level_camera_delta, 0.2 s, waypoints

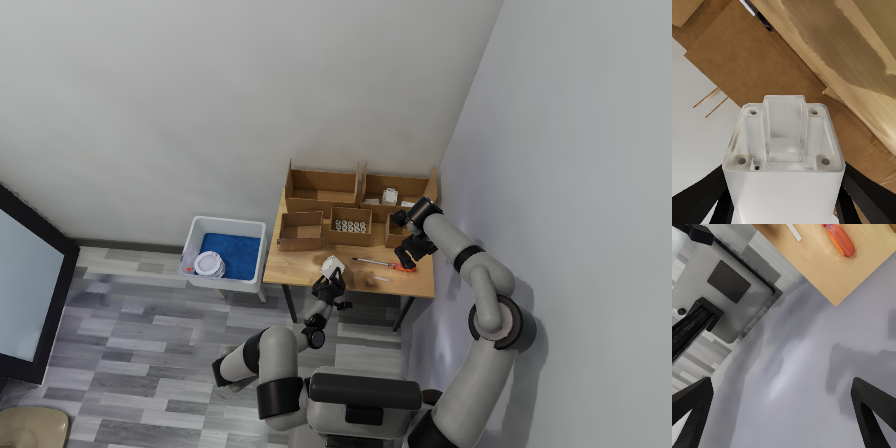R 236 915 458, 0 100 -2, 81 2 59, 89. L 0 1206 540, 18 19 96, -69 72 -1, 57. Camera 1277, 1 85 53, 100 -1 0

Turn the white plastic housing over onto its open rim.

L503504497509501516459
